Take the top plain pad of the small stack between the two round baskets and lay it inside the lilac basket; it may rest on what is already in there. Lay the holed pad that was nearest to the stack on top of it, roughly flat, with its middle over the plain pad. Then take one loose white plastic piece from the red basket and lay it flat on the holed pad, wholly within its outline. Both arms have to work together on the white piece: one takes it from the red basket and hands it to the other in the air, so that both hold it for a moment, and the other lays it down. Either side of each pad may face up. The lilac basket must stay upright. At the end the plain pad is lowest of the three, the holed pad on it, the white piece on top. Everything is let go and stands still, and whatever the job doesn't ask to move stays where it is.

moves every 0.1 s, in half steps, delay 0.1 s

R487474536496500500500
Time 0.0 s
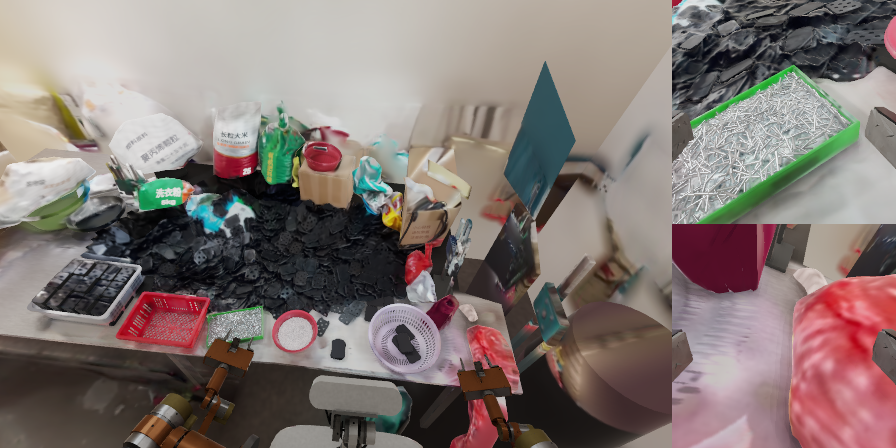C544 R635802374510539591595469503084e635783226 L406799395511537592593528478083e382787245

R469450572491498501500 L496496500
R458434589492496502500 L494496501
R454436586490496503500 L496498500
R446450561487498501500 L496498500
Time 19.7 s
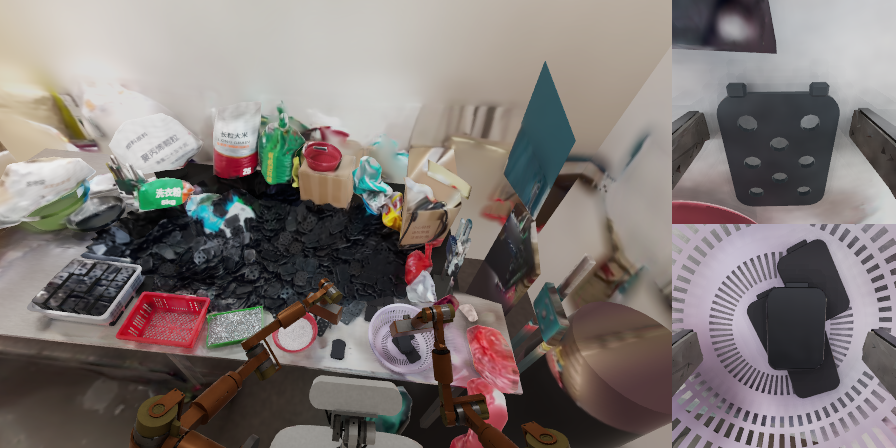C544 R571800398496597524599500516074e598785321 L487827422497600496589500453056e431759364

L499500498500500500493
L499500498500500500495
L500500500500500500495
L500500500500500500495
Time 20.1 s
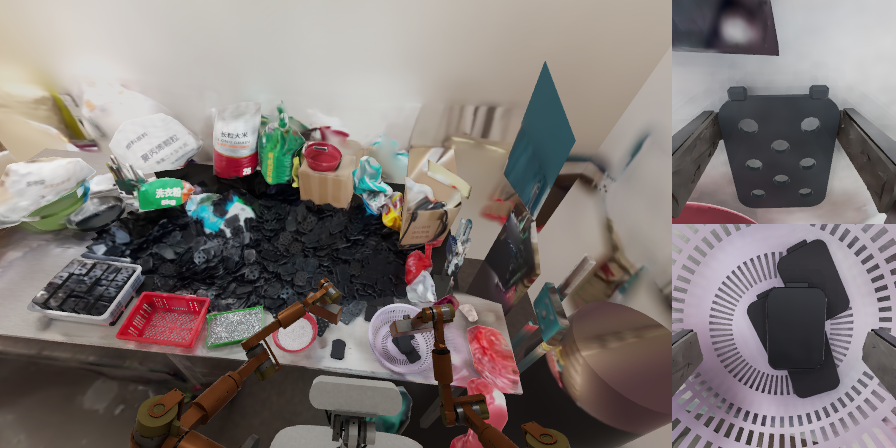C544 R571800398496597524599500516074e597785322 L487827422498600496588500453053e431759364

R485488498497500514500 L507480500498500497505
R468476494494500529500 L512458500499498494500
R461472493496502535500 L522444498495496480500
R464474494496502533500 L530438496490496468500
R476484496498500520500 L518460499493496481500
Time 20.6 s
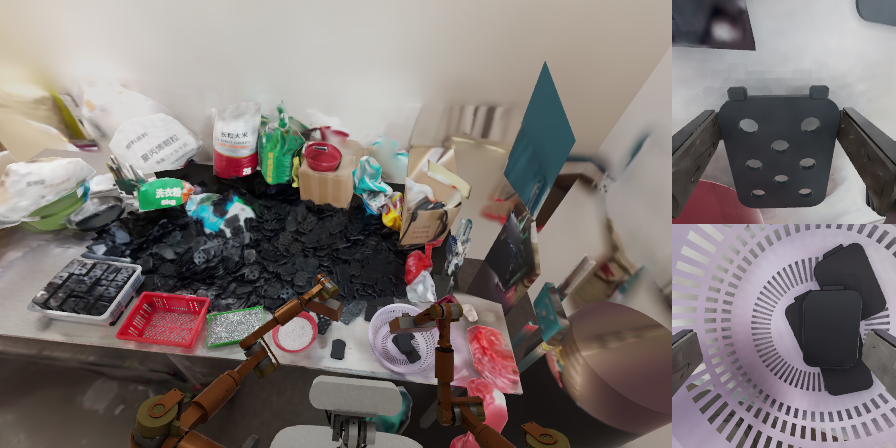C544 R565795397477595521597520516074e594785322 L490819421508599491589489455053e429759365

R476484496498500520500 L519460493493496481500
R469480495495502526500 L529444487491494473500
R476484496496502521500 L523456491494496478500
R474482495497500523500e500502496 L519466489493496476500
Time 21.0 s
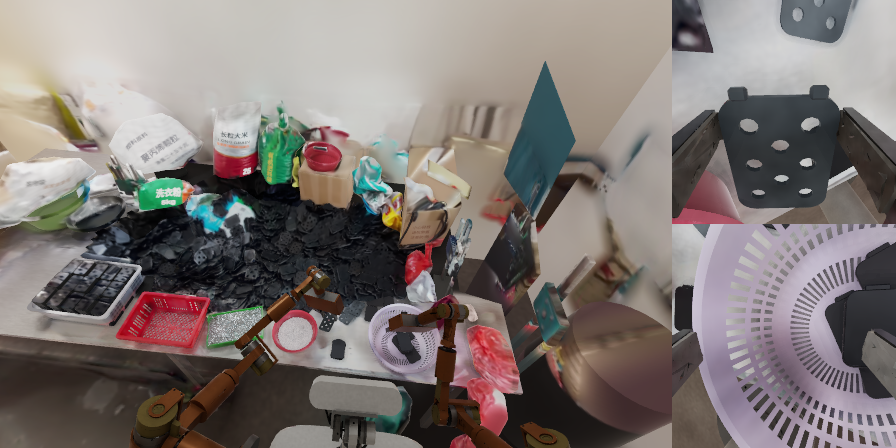C544 R560791396462590520592536514074e590784321 L495809419525596486587472459053e425760366

R462476495495500531500e499502494 L523462484490494468500
R459476494495502534500 L522466482489494467500
R458478493496502535500 L522468482488494465500
R460482491496502535500 L522468482488494465500
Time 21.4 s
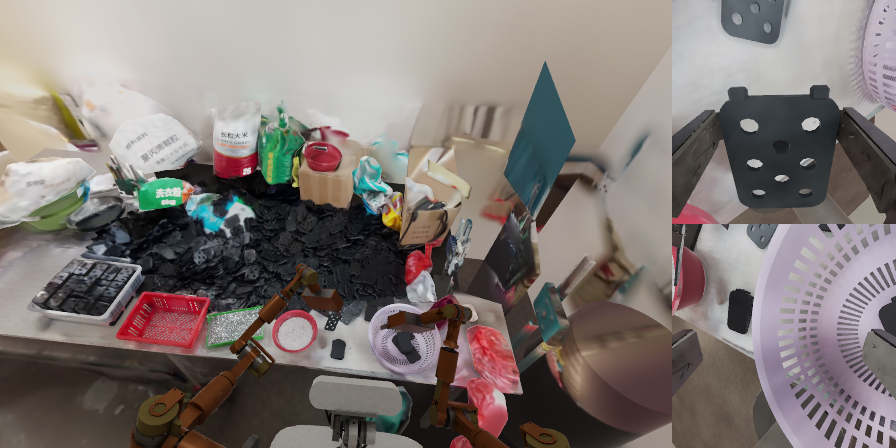C544 R551785395440578517580559512074e588784319 L501801415549585480578447467053e421765363

R464484494496502535500e501510478 L521468480488494465500
R466484495495500534500e511514479 L522470478488494465500
R471488494495500534500 L523468477488492465500
R466486495496502535500 L522468475488492465500
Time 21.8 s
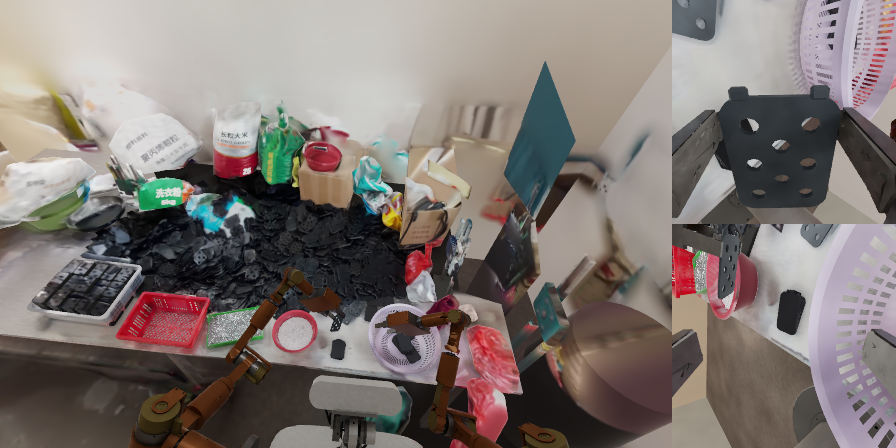C544 R544782394424563515565576510074e586786315 L505795412568569477565428474053e418770358

R463486492496502535500 L522468475487494463500
R463486492495500534500e506514471 L522470475488494465500
R463486492495500534500e514518468 L523466477488494465500
R468490494495502534500 L523466477488494465500
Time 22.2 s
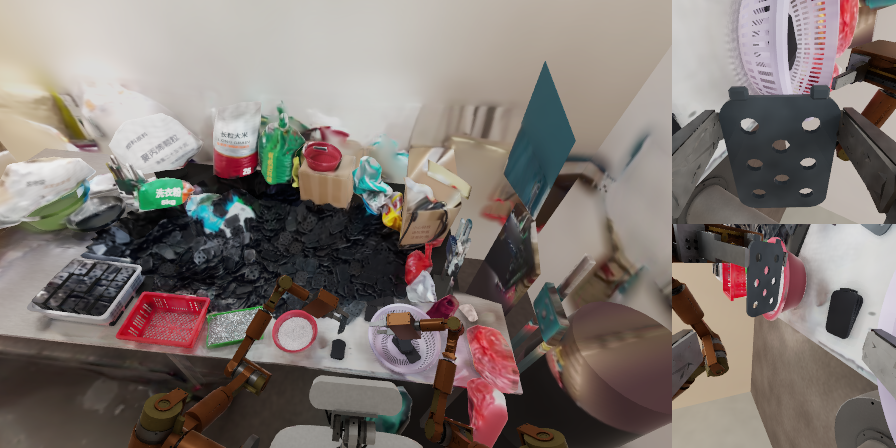C544 R536779392409539514540591506074e583787308 L511787406587544475541410486053e418778349

R464488494496502535500 L522466475488494465500
R465488493496502533500e498510469 L521472476489494467500
R473490493495500526500e513512476 L517476482491496473500e496520470
R481496495496500521500 L514480485492496479500e491514477
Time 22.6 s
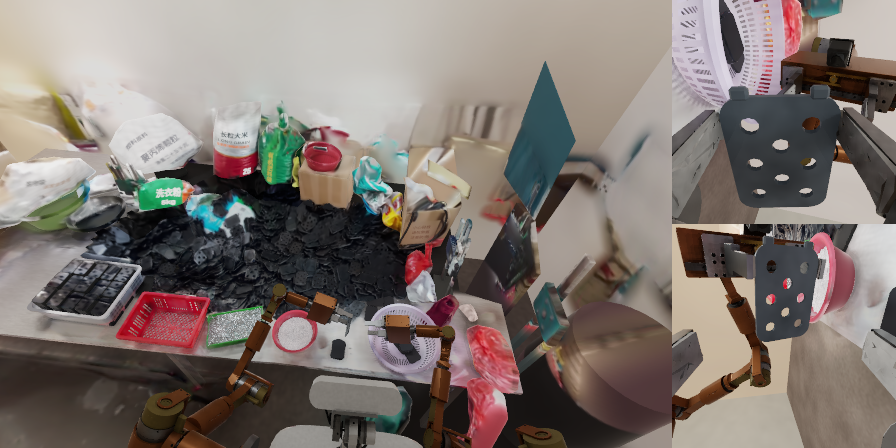C544 R530776391403519514520598504074e581789303 L515781402595522476521402493053e420783342

R488496500497500511500 L507490491496498489500
R490496499498500508500e517508490 L507494491497498490500
R489496497499500510500e525512487 L508488493496498489500
R491498496499500510500 L508490493497498490500
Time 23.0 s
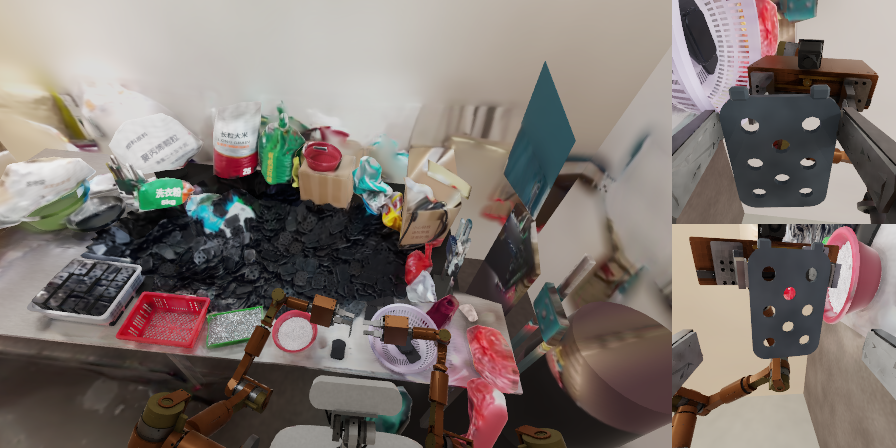C544 R527775391402510514510599502074e583790300 L517778400597511478511401497053e419785338

R492498498498502508500 L506492494498498492500e487506494
R493498500498502508500 L505494492498498492500e482504497
R492498498498500508500e524510493 L501494495498498492500
R492496498498500508500e534512494 L504494495498500492500
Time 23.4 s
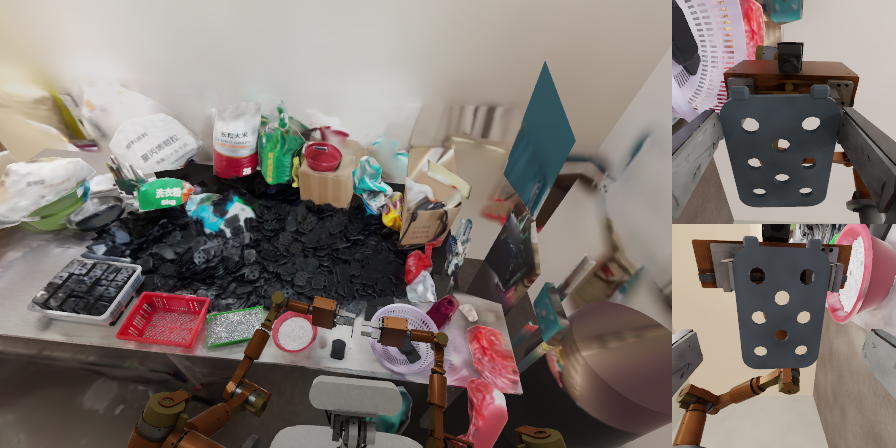C544 R525774390401504515504600501074e583791298 L518776398598504479504400500053e418786336

R493498497500500507500 L505494497499500494500
L503496498
Le489500502
Le488500503
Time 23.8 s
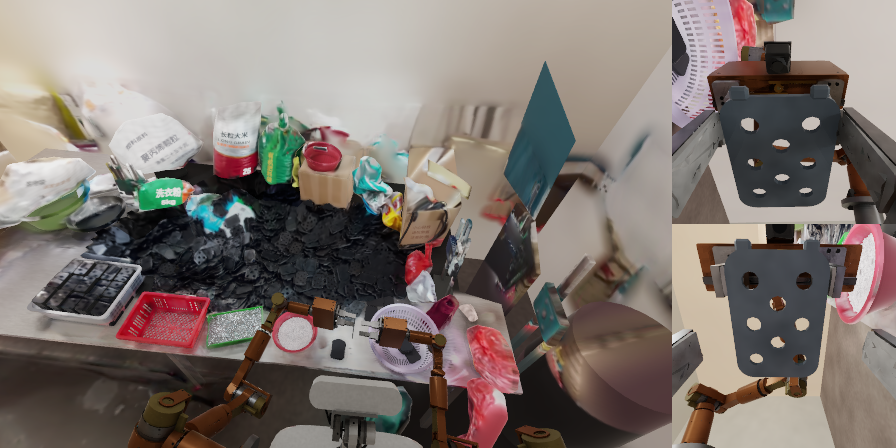C544 R524774390401500515500600501074e587792297 L519774398598500479500400500053e419787335

hold
hold
hold
R487496498
R477494497
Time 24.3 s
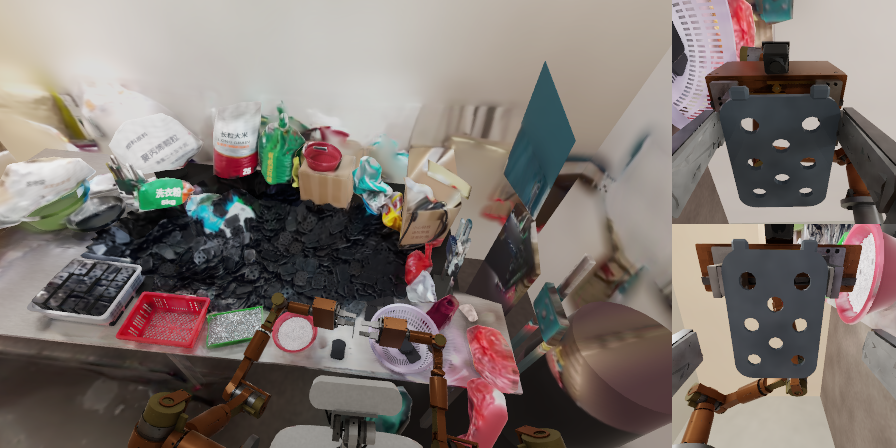C544 R524774390401500515500600501074e587792297 L519774398598500479500400500053e418787336

R477496497
R483496499498500501500e521506499
R487496498e532510499
R493500500
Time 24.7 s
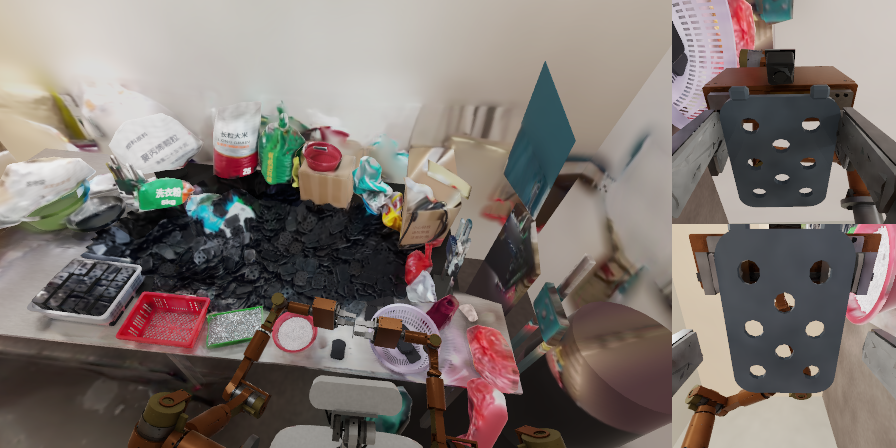C544 R519773390401499515499600500074e587793296 L519774398598500479500400500053e418787336

R491502501
R489500502
R491500501e521504504
R492500502e526506505
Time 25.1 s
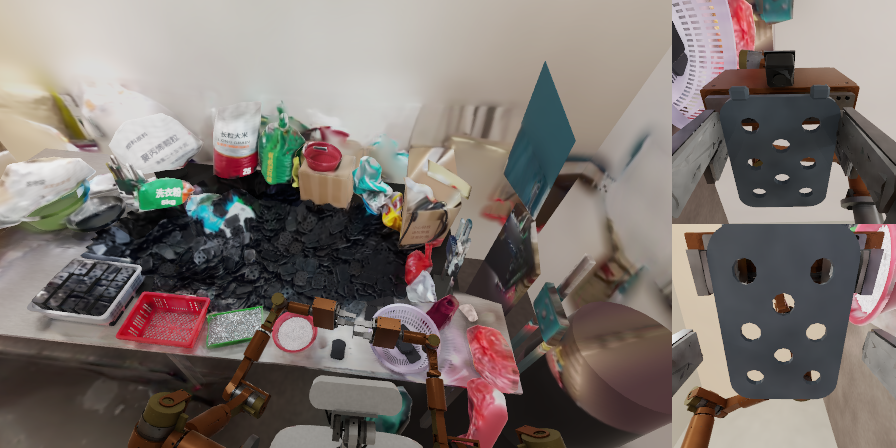C544 R517773390401499515499600500074e588793296 L519774398598500479500400500053e418787336

R495502503
R496500500499500498474
R499500498500500500474
R500500500500500500491
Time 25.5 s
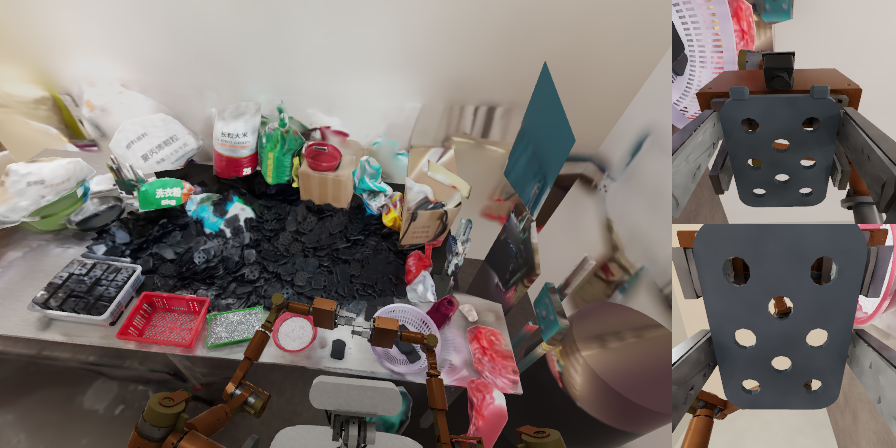C544 R516773390401500515500600499054e591794297 L519774398598500479500400500053e418787336

R500500500500500500495
R500500500500500500495
R500500500500500500495
R500500500500500500505
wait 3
L500500500500500500518
L500498500500500500518
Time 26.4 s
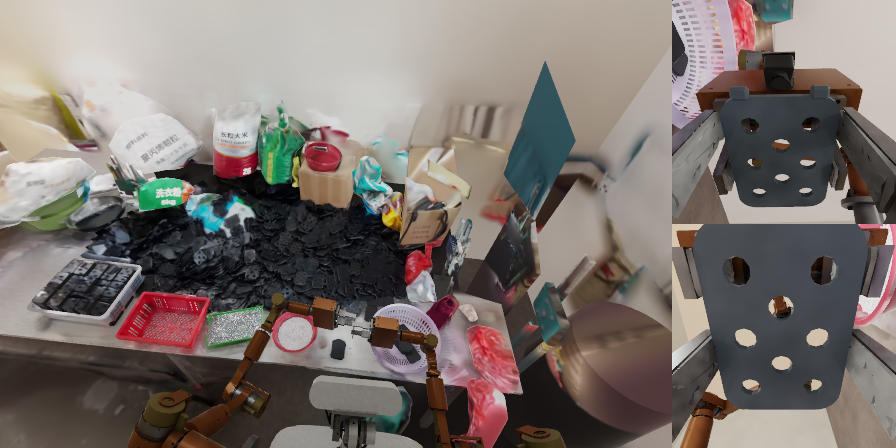C544 R516773390401500515500600500054e591794297 L519774398598500479500400500059e418787336

L500500500500500500506
hold
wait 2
R527504498499498491500 L473502505502498508500
R552508497500496481500 L447508509504496519500
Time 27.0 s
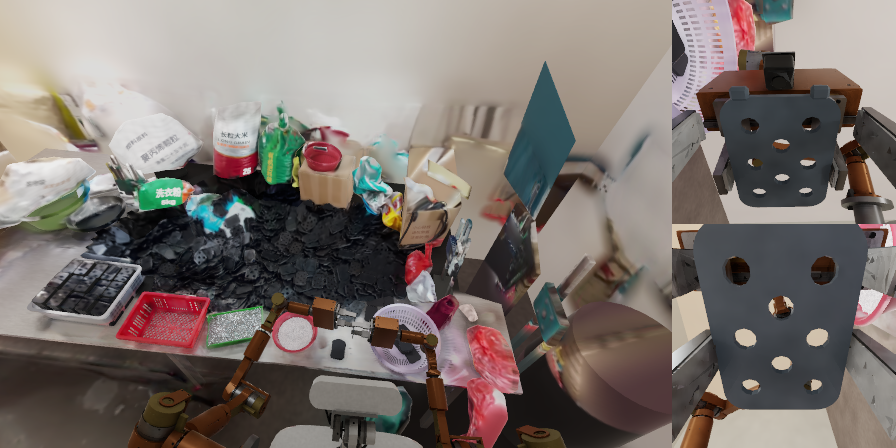C544 R517774390401501514501600499054e592794297 L519775398598502479502400500071e417787336

R555514502501496471500 L442518509508494528500
R544518504500496465500 L452524506511492533500
R544520506502494464500 L452526506512492535500
R546520507502494464500 L449528505509494534500
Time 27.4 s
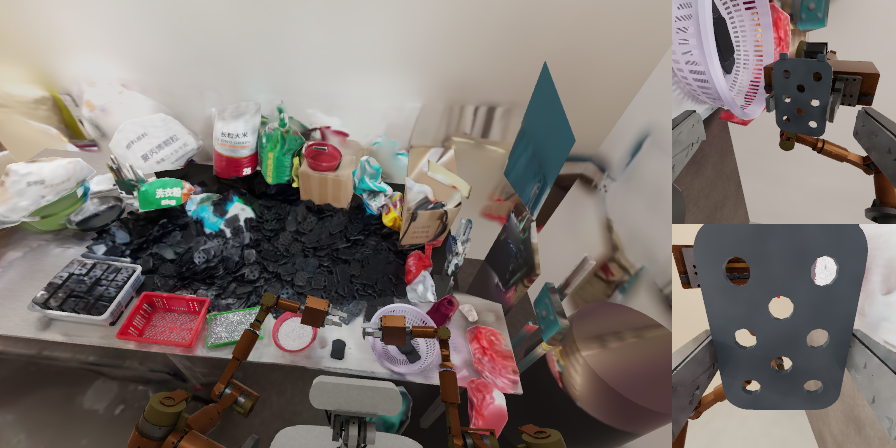C544 R527777390403522511522598499054e603793304 L508779399596523485522403495071e407787337

R547522509501494462500 L449528505509494534500
R546522510502494464500 L449528505512492535500
R545520508502496464500 L451526504512492535500
R547520509502494464500 L448528503510494536500
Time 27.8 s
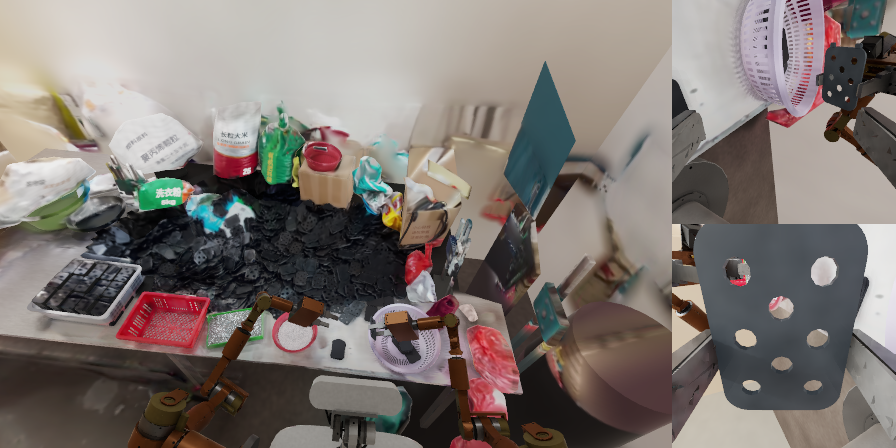C544 R536782391412547507547588501054e613790314 L497784400588548492547412490071e398785339

R547520509502494464500 L449528505509494534500
R546520507502496464500 L450526507509492534500
R545520508502494464500 L451524504509492534500
R545520508500494465500 L451524504512494535500
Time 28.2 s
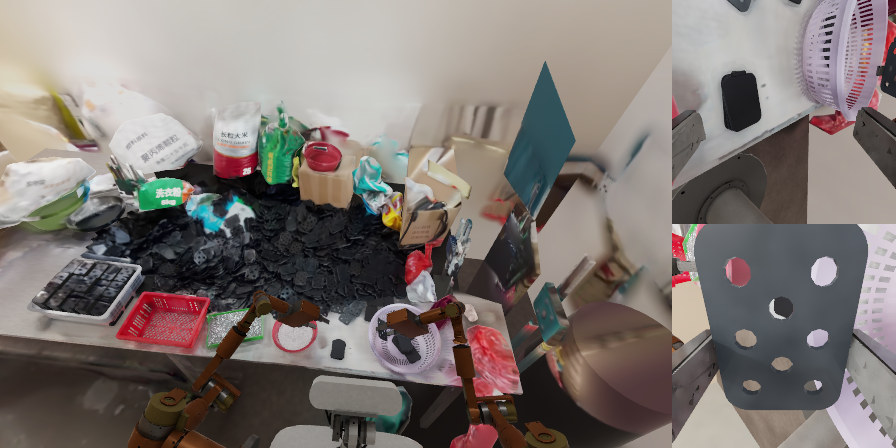C544 R547787392430572504572570505054e620784325 L484791401570572501571431488071e391782343

R542520507500494465500 L454524505512494535500
R540520509501494462500 L455522506510494536500
R537518508501494462500 L455522506510494536500
R536518506502496464500e489478532 L452524506511492533500
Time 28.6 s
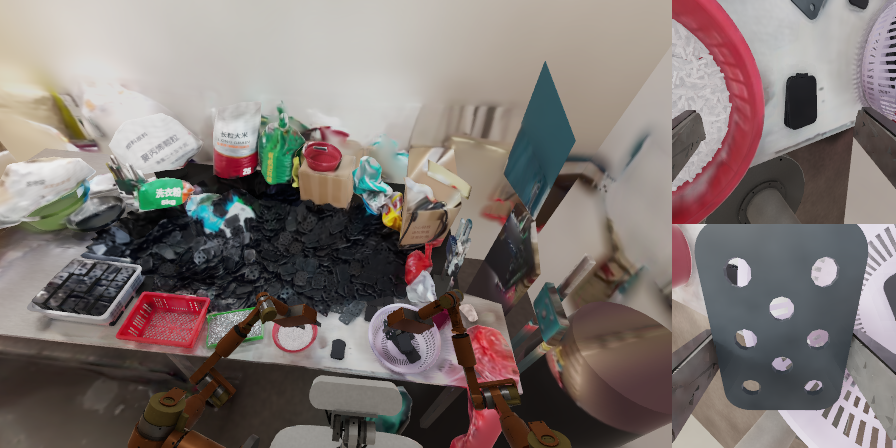C544 R555791393449586501586551508054e623779332 L476796402551586509586450487071e389780346

R545530508502496464500e490486522 L451526504511492533500
R549538508501494467500 L454524505508494533500
R534524505499496479500 L472514503505496520500
R526522505500498481500 L477512504506496517500
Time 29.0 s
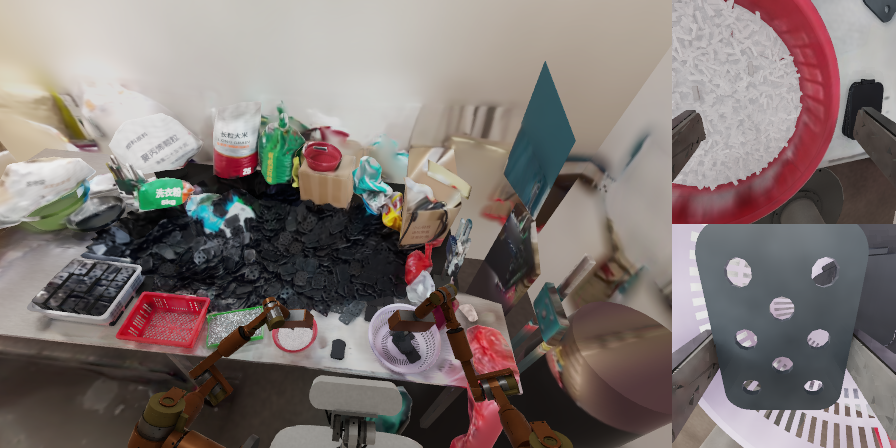C544 R563797395471596500595529511054e623776337 L466801403529594517595472489071e388777349

R525528503500496477500e483500503 L472514503506496522500
R524526502501496478500e478504499 L473514502506496522500
R512514500500498488500 L485508502503498512500
R510512501499498491500 L489506502502498511500
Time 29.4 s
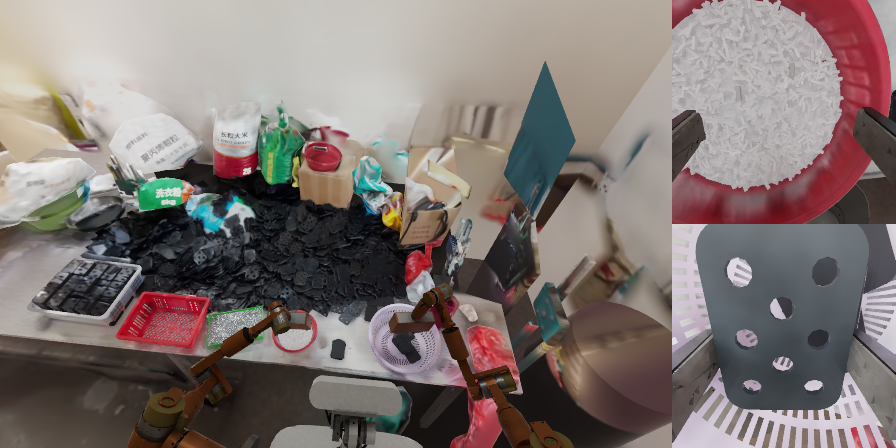C544 R569802395486599500598514513054e621775338 L461803403515596522599487491071e388776350

R513514502500498488500 L487508501504498511500
R513514502500498488500e481506495 L487506501503498510500
R510510501499498491500e474508492 L489506502502498508500
R504510500500500493500 L492504502501498506500
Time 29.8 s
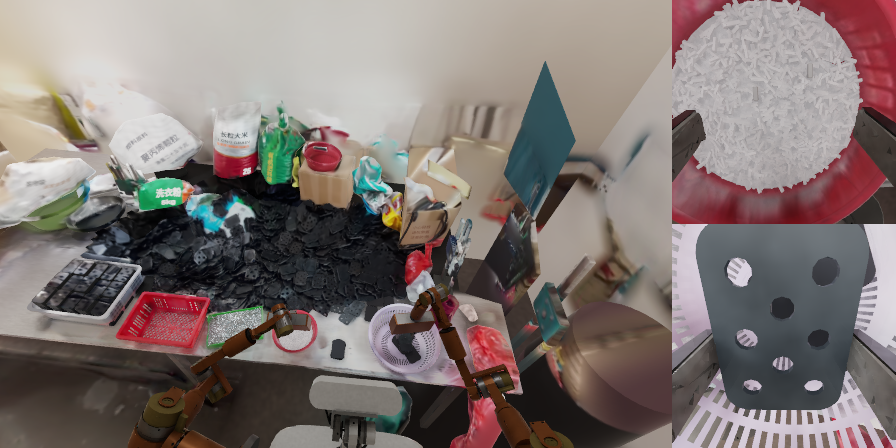C544 R571804396493600500599507515054e619776338 L459804403509597524599493492071e389776351

R507510500500500493500 L493504500501500506500
R507508500499498494500 L491504501501500506500
R505508501501498495500 L494504501501498506500
R505506501501500495500e479508492 L494504501501498506500
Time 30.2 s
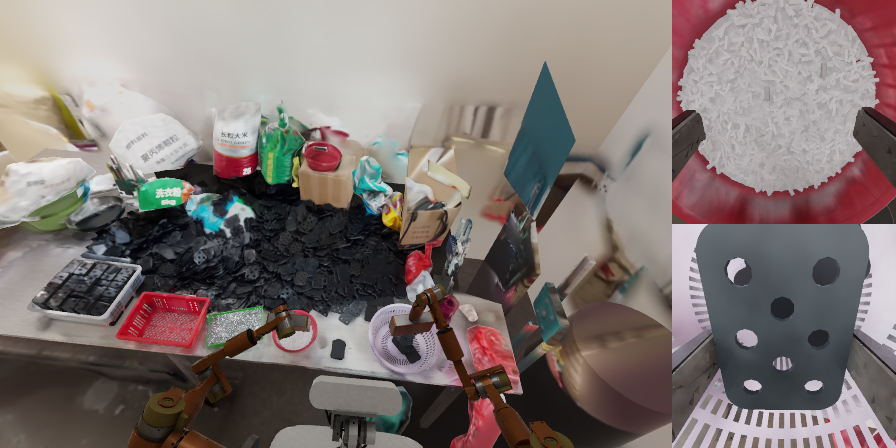C544 R572807396498600499599502515054e618776337 L457805404504597525600498492071e389775351

R504504500e479508492 L496502500
hold
hold
hold
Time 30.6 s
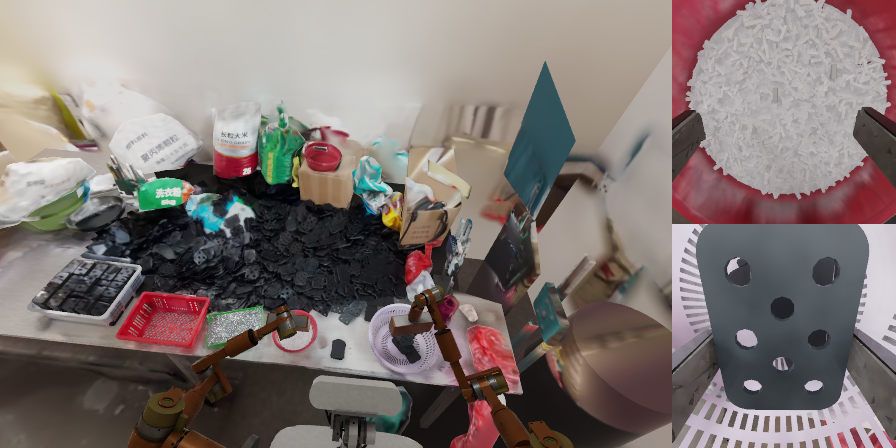C544 R573807396500600500599500515054e615777336 L456805404502597526600500493071e389775352

hold
R504528500
R511556498
R511550498
R506532499
R502520499e482512483
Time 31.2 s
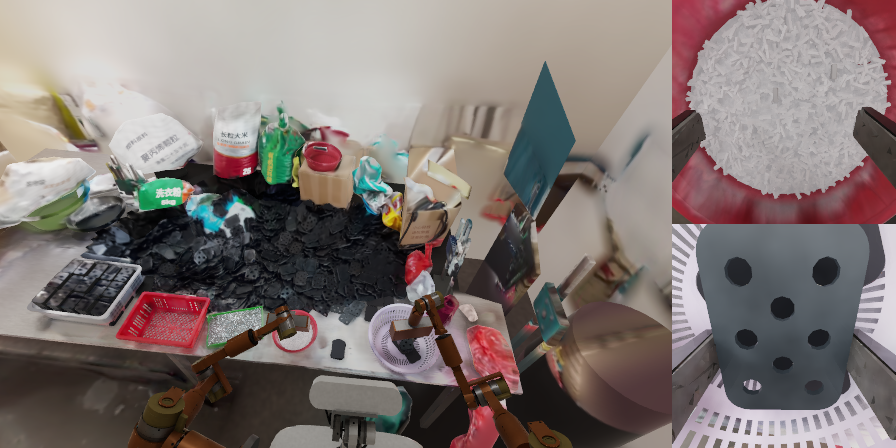C544 R574816396500600500599500515054e617780333 L456805404502597526600500493071e389775352

R500512500e476512484
R496508498498500501521 L500506507500500500469
R499504498500500500521 L499512517500500500469
R500484500500500500507 L497516518500500500461
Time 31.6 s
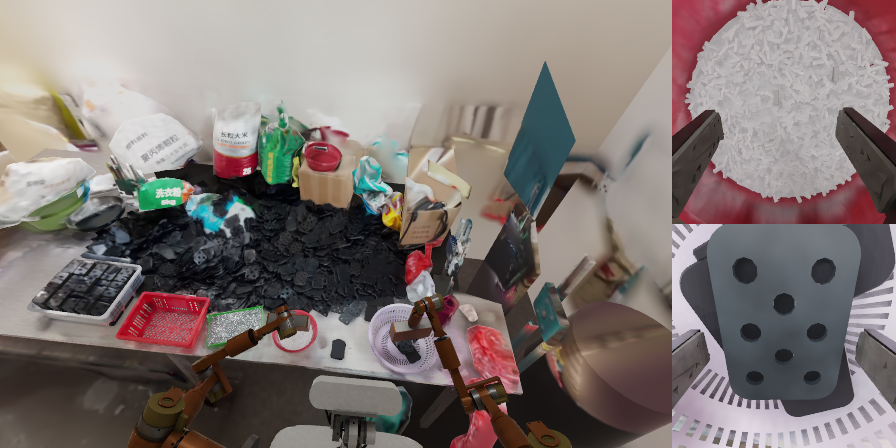C544 R575818396500600500599500515075e614781331 L456807405502597526600500494044e389775352

R500468500 L496516516500500500470
R494454501508500502484e481500500 L498516508500500500489
R491452501515500502484e480506491 L499516503
R490460499513500502494 L500514500
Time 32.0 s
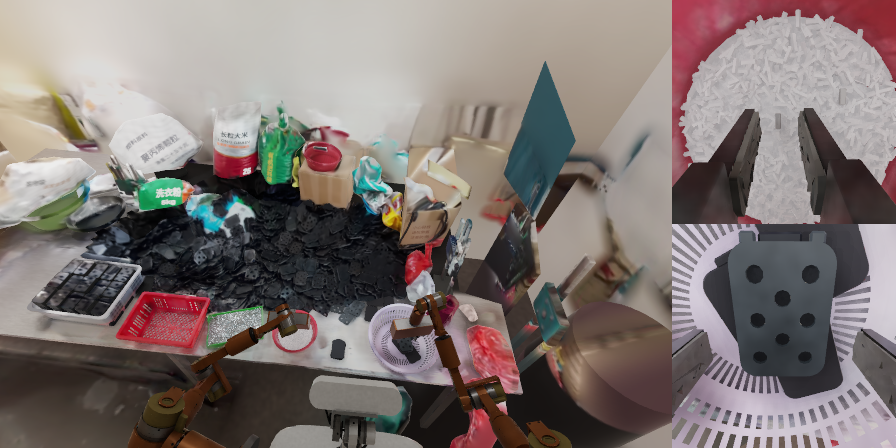C544 R574811396499600503599500515063e613781331 L456809408502597526600500494016e389775352

R493470500508500502480 L500506500
R493474500508500502480
R496478500507500500493
R497482499507500500500e481504492
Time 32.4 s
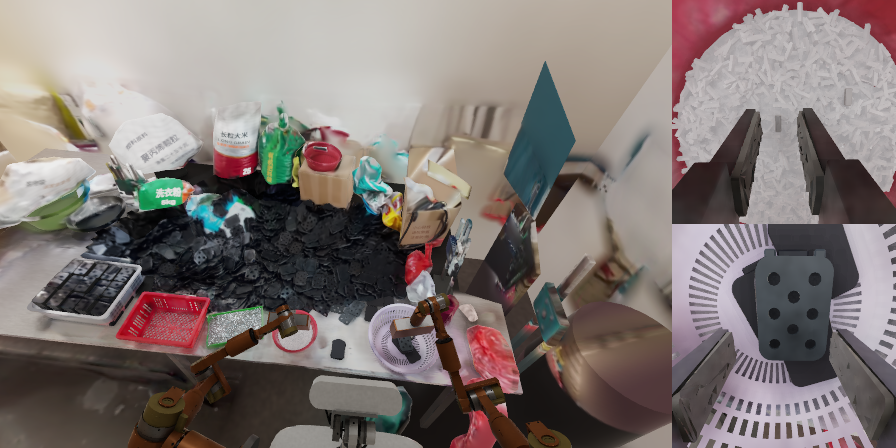C544 R573805396498599510599500516042e611782330 L456810408502597526600500494016e388775351

R497486499e478506490
R495490499503500501500
R496490500
R497490499503500501500
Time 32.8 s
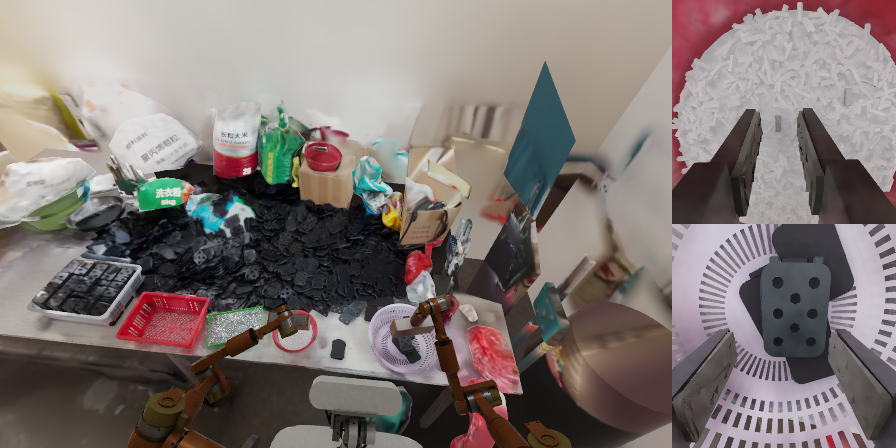C544 R572802396498599513599500516042e609782329 L456810408502597526600500494016e388775351

R497490499505500501500
R498490501
R500494500e485502495
Re486504492
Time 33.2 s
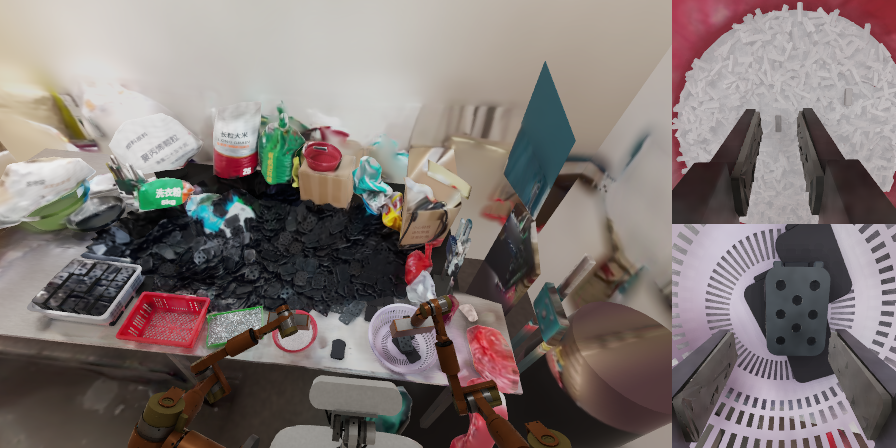C544 R572800396498599516599500516042e609782329 L456810408502597526600500494016e388775351

hold
hold
hold
L500504500
L499508498500498500500
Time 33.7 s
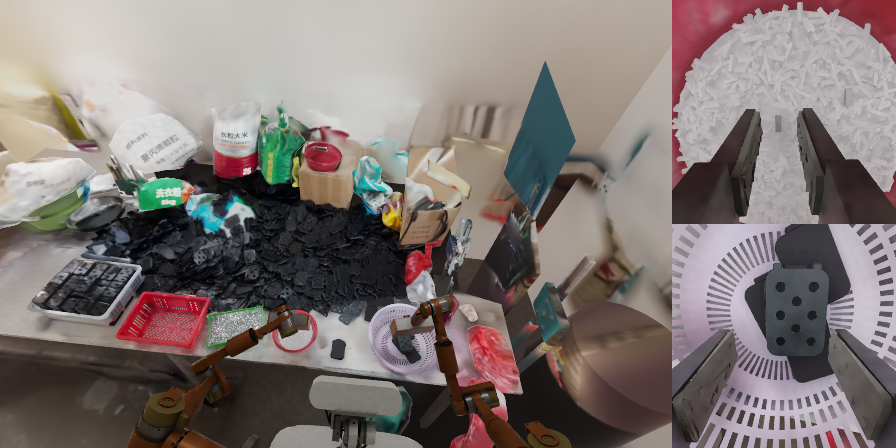C544 R572800396497599516599500515042e607782329 L456811408502597526600500494016e388775351

L499510498
L499510498500496500500
L499510498
L499510498500496500500
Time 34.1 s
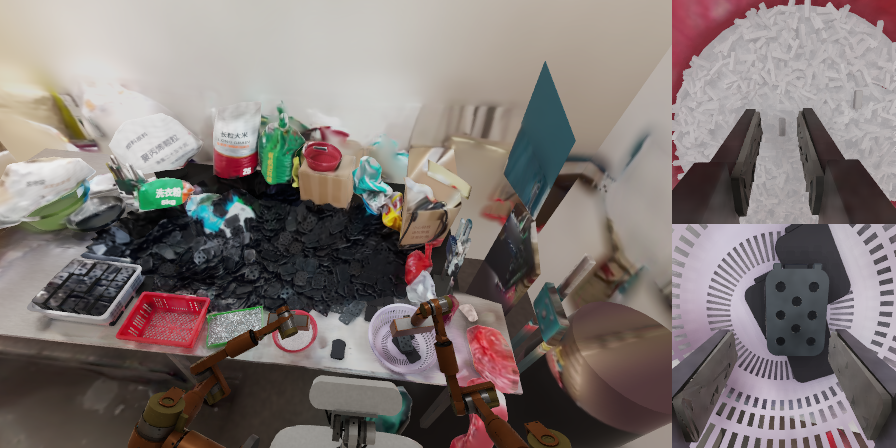C544 R572800396497599516599500516041e607782329 L455812408501596526600500495016e388776350

L500508500
L500504500
L500502500
L500502500
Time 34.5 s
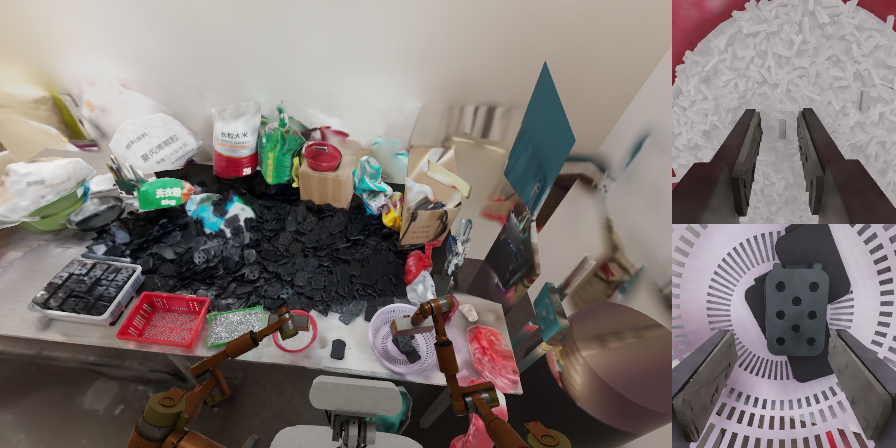C544 R572800396497599516599500516041e607782329 L455814408501596526600500497016e388776350

L500502500
L500504500
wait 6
L500500500500500500495
L500500500500500500495
L500500500500500500495
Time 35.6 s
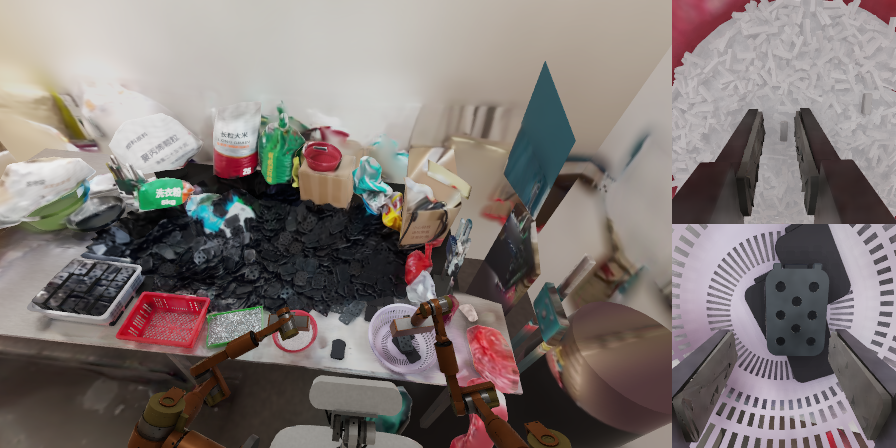C544 R572800396497599516599500516041e607782329 L455814408501596527600500497013e388777349

L500500500500500500495
L500500500500500500495
L500500500500500500495
hold
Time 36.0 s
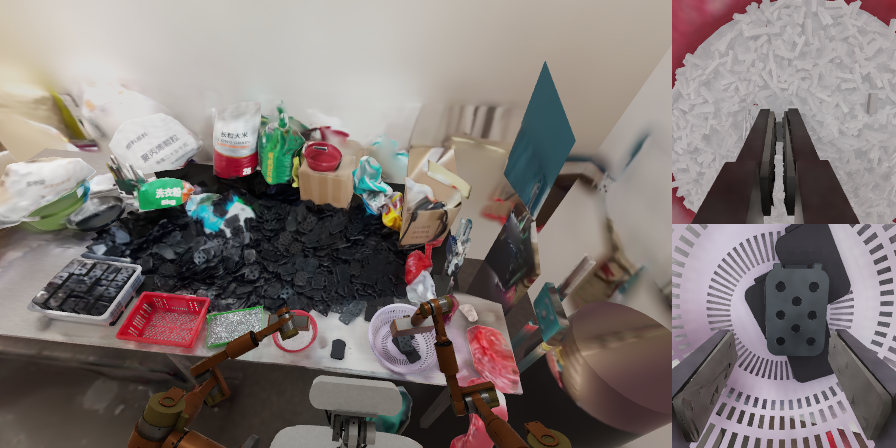C544 R572800396497599516599500516041e607782328 L455814408501596527600500497002e388777350

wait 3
R483488499499500514495 L502484499499500498507
R465476496497502530495 L504470500
R457472495497502534495 L521454497497504483500
R458472497497502534495 L538442493494506466500
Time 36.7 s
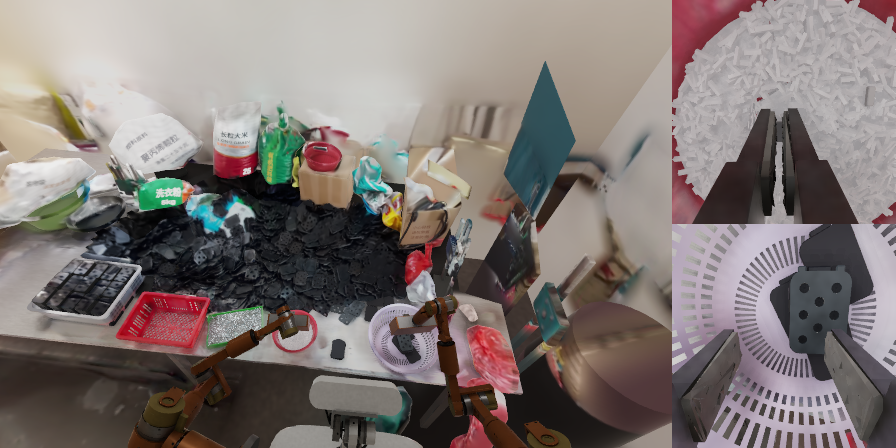C544 R567796395484598515598514515037e605783328 L456811407503597525600498497002e389776350

R476482498499502522495 L525462494496504477500
R477484497498502520495 L525464494497504479500
R466476497496502528495 L539452491494506471500
R473482498498502520495e473502490 L527464495497504479500
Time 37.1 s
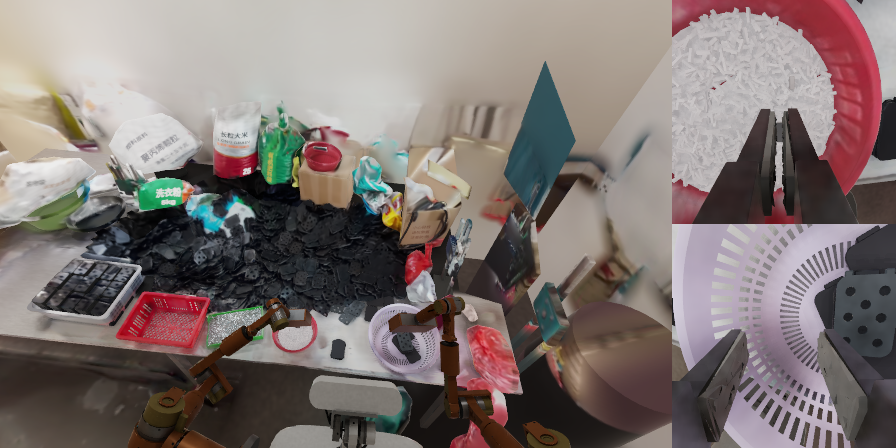C544 R561792395466593514594532513030e601783326 L463802406523595520597478494002e388777350

R472484496499502522495e471502487 L533470492496504477500
R460478496498502532495 L549460489492506467500
R454476497496502535495 L553464487492508463500
R453476496496502535495 L549472489492508463500
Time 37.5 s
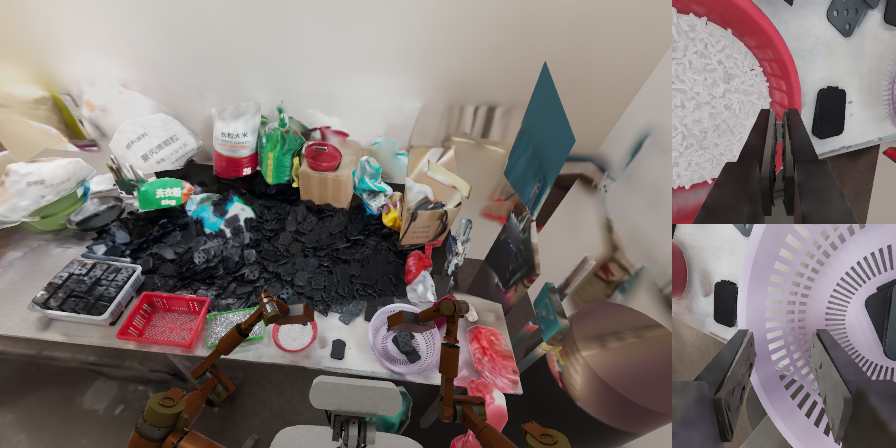C544 R553787394448585513586551511023e595784323 L472794404544589515590457491002e389778348

R457480495496502535495 L547478488492506463500
R462484495497502534495 L551476488492506463500
R465484496497504534495e495512473 L552480485490508464500e527526467
R463484497496504535500e501514471 L555478486492508463500e530526465
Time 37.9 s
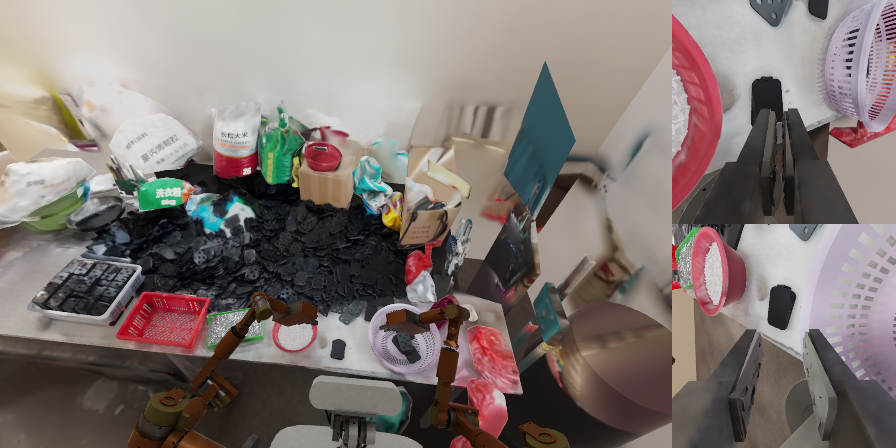C544 R545782393428569513570571509017e589785318 L483788401567574507574434489002e391782342

R465488496496502535500 L556480485491506461500
R462488495496502535500 L556480485491506461500
R460488496497502534500 L555480486490506464500
R460486496497502534500e497512467 L555480486490508464500
